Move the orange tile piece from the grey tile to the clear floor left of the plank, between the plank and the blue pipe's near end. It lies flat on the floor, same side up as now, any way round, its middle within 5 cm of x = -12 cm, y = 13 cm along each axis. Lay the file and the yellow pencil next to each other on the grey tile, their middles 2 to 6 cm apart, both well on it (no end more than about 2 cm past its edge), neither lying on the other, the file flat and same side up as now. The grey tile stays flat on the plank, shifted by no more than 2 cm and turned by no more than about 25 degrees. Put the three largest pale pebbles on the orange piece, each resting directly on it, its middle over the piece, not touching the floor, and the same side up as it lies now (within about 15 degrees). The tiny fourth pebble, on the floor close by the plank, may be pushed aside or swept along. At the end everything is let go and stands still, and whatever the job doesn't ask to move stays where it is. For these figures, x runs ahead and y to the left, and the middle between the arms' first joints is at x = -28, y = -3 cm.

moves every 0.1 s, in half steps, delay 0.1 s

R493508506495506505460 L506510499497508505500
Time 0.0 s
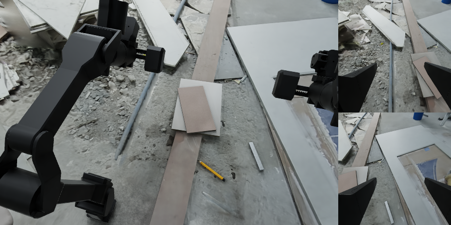C553 R589609352520563575597499475087 L481610383522565572596499471087

R485520512491512513460 L511518495494514508500
R465538525482526525460 L522538490487530516500
R449554536474536537460 L531554486483542521500
R437568545466546546479 L539564484480552526500
R434576548463552551492 L541570483478556528500
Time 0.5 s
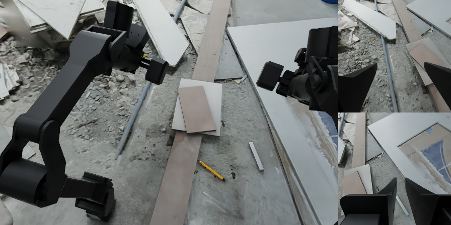C553 R581618358521577560589511455007 L486619380530575559586506449086

R430576551461552551506 L543574481479558530500
R430576549461552551500 L544574479477558531500
R428576549461552551500 L545576480477558531500
R426576550461552551500 L545576482477560531500
R424574550463550549500 L546574486480554528500
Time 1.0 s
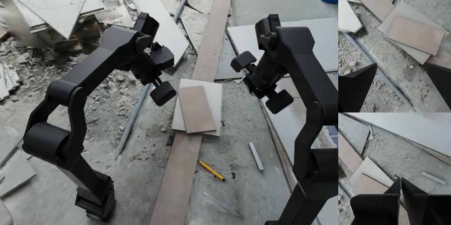C553 R563638369503597523550518416002 L496638375530592525548508413086

R422576551465548548500 L547574490482550525500
R426570543474536535500 L544570501486536518500
R433566536483524523500 L542562510491524513500
R454546524492510510500 L532542511495512505500
R471528516497504505500 L521524511
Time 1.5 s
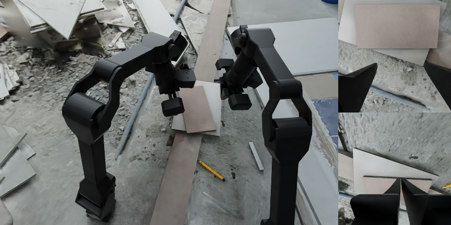C553 R545656379479598503516506402002 L506656374519598503515501401086

R487512507 L508508508
R496502501 L503502503
hold
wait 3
R498510500 L502510501
R496524501 L504522501
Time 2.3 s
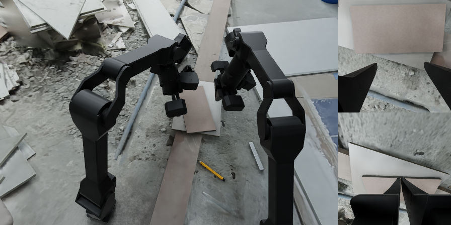C553 R543658380477597502515506401002 L508658375519598503514500401086

R496534499 L507532502
R496538499 L509536502500502502500
R494532500 L507530502
R494522501 L504524501
R490510501 L508514500
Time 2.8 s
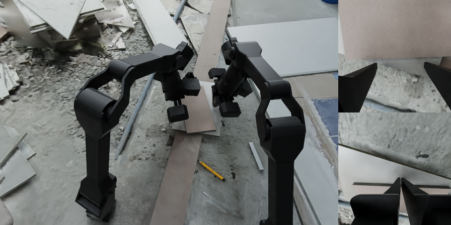C553 R542666380477597502515506401002 L510665375519598503513501401086

R487504499 L513506501
R483500496497500503500 L517496502500500498500
R479498497497498505500 L516494500500502494500
R479498497500496506500 L515494500500502494500
R481498497500496506500 L515494500500502494500
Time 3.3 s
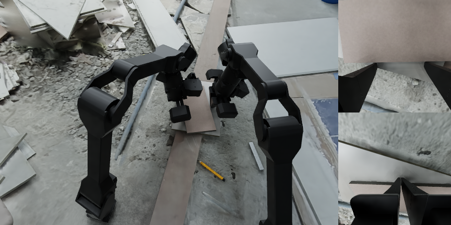C553 R540667380477597502515505401002 L512666376519598503514501401086

R483492496 L515488500
R483486498 L512486499
R485478498 L512478499
R485470498 L510470499
R487472497 L510468499
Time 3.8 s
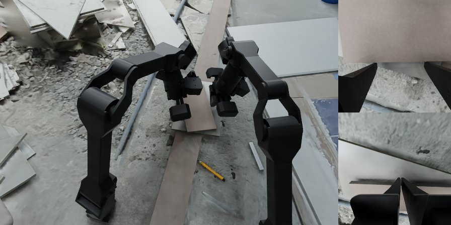C553 R540665380477597501515505401002 L512664376519598503514500401086

R486476495 L510472498
R486486495 L510484499
R487494497 L510492499
R487496499 L510496499
R485498498 L512496499
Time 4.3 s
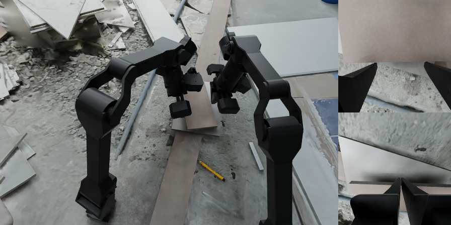C553 R540661380477597501515505401002 L512660376519598503514500401086

R485496498 L510496499
R485496498 L510494499
R485498498 L510494499
R485498498 L510496498
R487498497 L512494499
R485498498 L511494501
R487496497 L511494501
R485498498 L512496499
R485498498 L512494499
R487498497 L511494501
R487498497 L510496499
R485498498 L512494499
R485498498 L510496499
R487496499 L511494501
R479498489501500504500 L502496493501504498500
R470498481 L497496486501506496500
R455502462499508504500 L479498472501512496500
R441500447499512504500 L463500460501516496500
R426500428499516502500 L447502445501520496500
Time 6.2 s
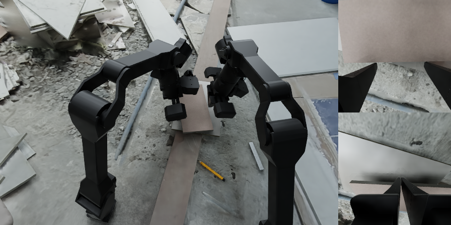C553 R535661375477597503511505401002 L507660372519598502509500400086

R417500416497518503500 L437504438501522496500
R412500411497522503500 L433506432499524496500
R412500413499522502500 L433504432499526496500
R412498413499520502500 L433504432499524496500
R412496413499520504500 L433504432501524496500
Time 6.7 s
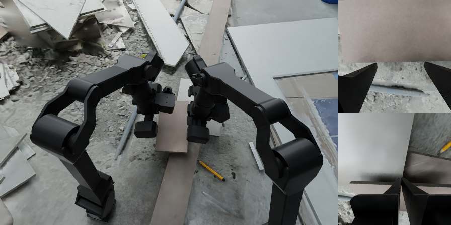C553 R517662354481598506492505400002 L489661356521598497491499400086

R413494415499522504500 L433506430499524496500
R412496413499522504500 L431506431499524496500
R415496418499522502500 L436506434499522496500
R419496425499520502500 L441506437499522496500
R439514447499514504500 L460522454499516496500
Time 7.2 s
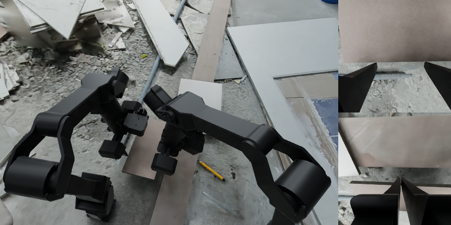C553 R498662332484598509473505404002 L471663340522597493472499404086

R456532466499510504500 L476540469499510496500
R474546488 L494554483497504497500
R482550501 L502558493
R489544505 L507550496
R489532505 L505538497
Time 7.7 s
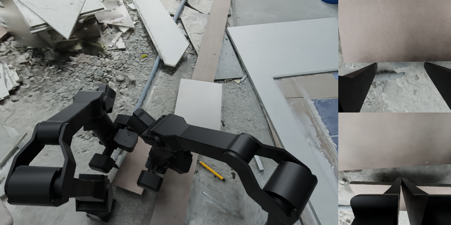C553 R492672326485598509467504406002 L466673335522597492466500406086

R489518505503500505500 L505526497
R489512505503498505500 L507520496
R498510500500500502500 L501510498500502498500
R504508499500500498500 L498504499500500502500
R508502498500500498500 L492500500
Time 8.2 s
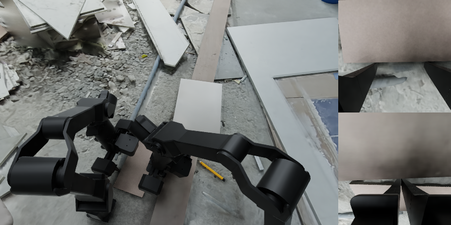C553 R492678326484598510467504406002 L466679335522597492466500406086

R513502495499500496500 L488498503501500504500
R510502498 L492498502
R504500499
hold
hold
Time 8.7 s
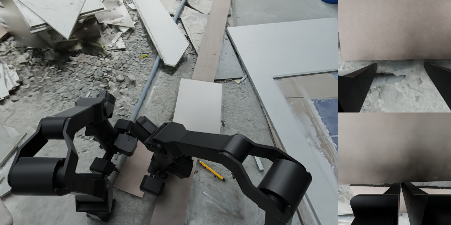C553 R493678325485598509467504406002 L464678335522597491466499406086

hold
R500486500 L499490502
R500474498 L496478501
R504448499 L494462508
R506428499 L493452512500498500500
R528438495500494500500 L491456539500490500500
R551460491500488500500 L488466561500482500500
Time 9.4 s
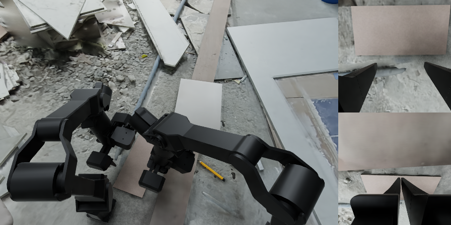C553 R494667325485598510468504405002 L463671338522597492467499405086

R586480491501466498538 L487480586505488503462
R609484491503448495538 L486486600507496504462
R614496504504432493524 L483492612510506508476
R605502515506422490500 L480494616513512511500
R598506521508418490500 L482496618514516513508
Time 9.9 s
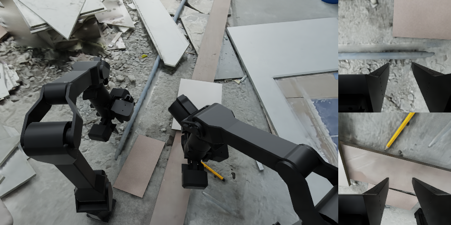C553 R517662324485599504507505400041 L460667361519598498472503404045

R598506521507418488500 L480498618514518513500
R598508521505418488500 L482498618514518513500
R598506521505418488500 L480496618514520513500
R598506521505418488500 L480496618514520513500
R598506521505418488500 L482496616515518511500
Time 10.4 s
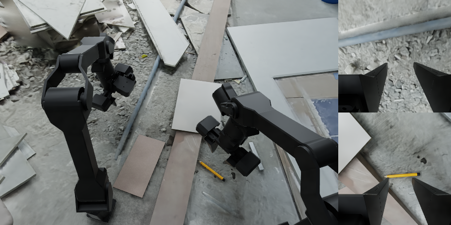C553 R542663330491600499572506431041 L455667391508599508456511411047

R599506523505418488500 L481498612513518511500
R599506523505418488500 L483496612513518511500
R596506521505420488500 L485498597511516512500
R590506521503424489500 L486498582511512510500
R566504514502446493500 L491500556506508507500
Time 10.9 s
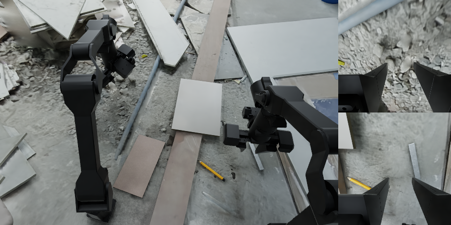C553 R566665335498600499600502495041 L451667418502598518442516420047

R544502510501464496500 L495498536503506503500
R519502503501484498500 L496500517
R507500502 L497500505
hold
hold
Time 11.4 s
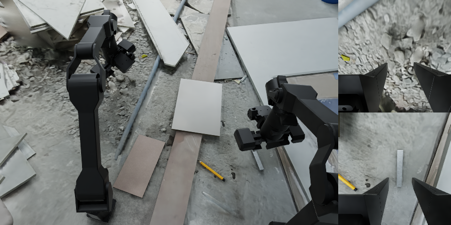C553 R574665337501600500598499518041 L450667424500598520439516422047

hold
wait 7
R502516501 L501514504498490499500
R503530503 L501530506495478495500
R503548505500502500500 L501548510494474493500
R503560505 L501558512493478496500
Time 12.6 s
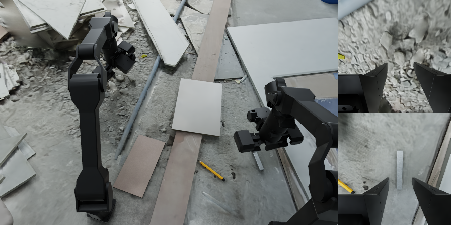C553 R574669337501600500599499517041 L450671425500598518446515417047

R500550502 L500544508496488499500
R500532500 L500530506
R500514500500500500466 L499514502500500500467
R500504500500500500466 L499504502500500500467
R500500502500500500481 L500500500500500500481
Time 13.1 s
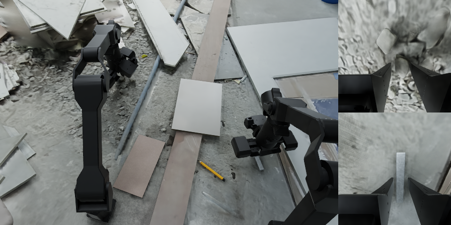C553 R574678338501600500599499516018 L451679426500599515453513413027

L500502500500500500493
L500504498500500500493
L500498500500500500493
R500486500 L500490498
R500474500 L500480498
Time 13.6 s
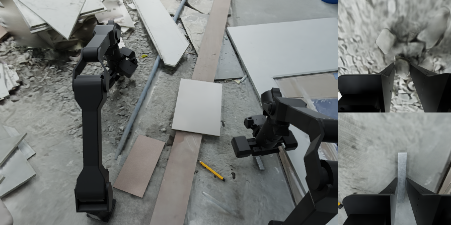C553 R574678338501600501599499516011 L450679426500599515453513413021

R500450500 L499462496
R500430498 L500446494
R500440498 L501454496
R500460498 L499468496
R500482500 L500486500
